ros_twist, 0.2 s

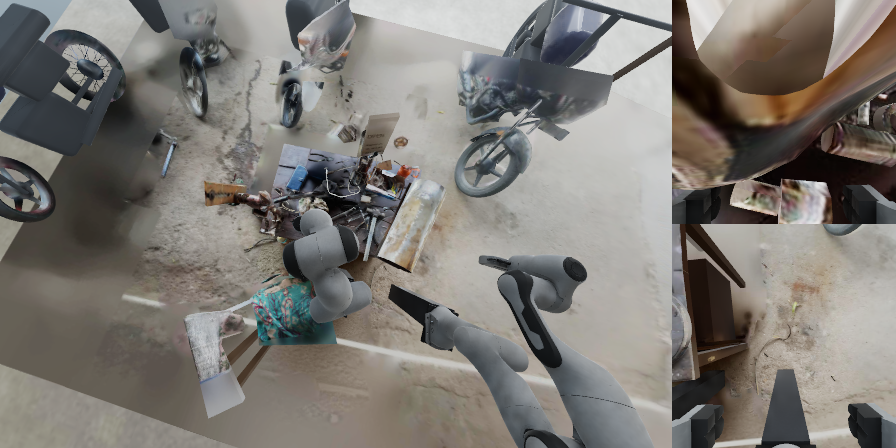R 326 -303 303, -2 0 -100, 0 -100 0, 78. L 302 562 18, 15 -3 -99, 9 -100 4, 73. Camera 165 371 1144, 16 5 -99, 29 -96 0

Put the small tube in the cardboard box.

right_twist: {linear: {x: 0.000, y: 0.000, z: 0.000}, angular: {x: 0.00, y: 0.00, z: 0.00}}
right_gripper: {position: 0.078}
left_twist: {linear: {x: 0.002, y: 0.002, z: -0.001}, angular: {x: 0.03, y: 0.01, z: -0.04}}
left_gripper: {position: 0.067}
